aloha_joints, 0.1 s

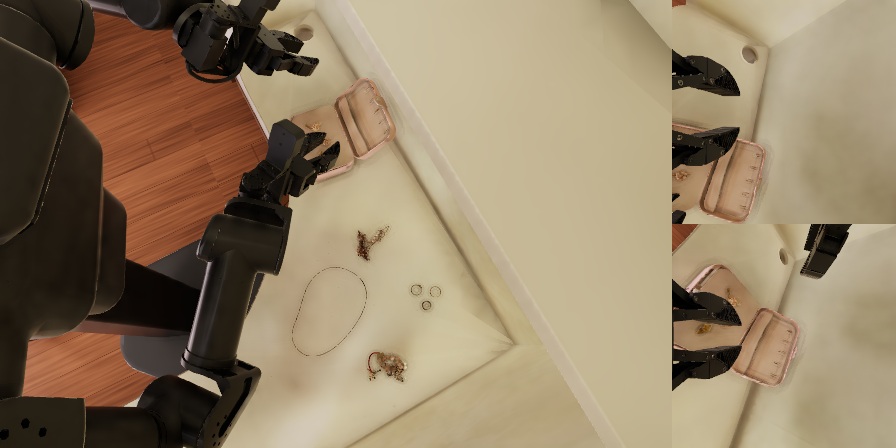R joints -19 -8 65 -109 -31 44 -30, 350 233 86, 59 63 -50, 73 -68 1, 28. L joints 44 46 25 -149 92 27 73, 322 393 164, 60 37 -70, 53 -85 0, 44. Camera 323 -175 876, 3 28 -96, 99 -11 0
[0.768, 0.797, 0.445, -2.599, 1.604, 0.474, 1.280, 0.42, -0.335, -0.147, 1.137, -1.902, -0.550, 0.761, -0.522, 0.26]

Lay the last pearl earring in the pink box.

[0.768, 0.797, 0.445, -2.599, 1.604, 0.474, 1.280, 0.41, -0.222, -0.157, 1.104, -1.991, -0.572, 0.744, -0.742, 0.27]
